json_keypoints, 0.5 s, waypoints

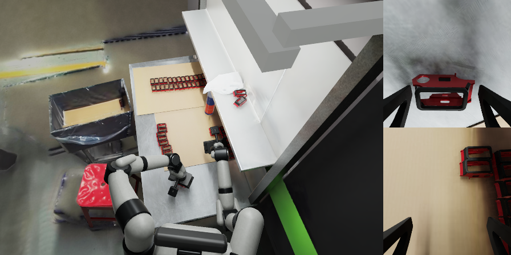R 576 -85 92, 62 21 -75, 31 -95 0, 82. L 359 71 21, 1 0 -100, 33 94 0, 73. Camera -87 8 1256, 55 2 -84, 8 -100 3
{"right": {"points": [501.2, -110.2, 182.6, 560.3, -37.1, 92.4, 591.9, -133.7, 92.1]}, "left": {"points": [357.2, 71.4, 141.1, 374.1, 114.9, 21.1, 343.3, 26.8, 21.1]}}

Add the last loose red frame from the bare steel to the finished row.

{"right": {"points": [501.2, -110.0, 182.6, 560.3, -36.9, 92.3, 591.9, -133.9, 92.0]}, "left": {"points": [357.2, 71.1, 139.2, 370.8, 105.5, 19.1, 346.4, 35.4, 19.2]}}
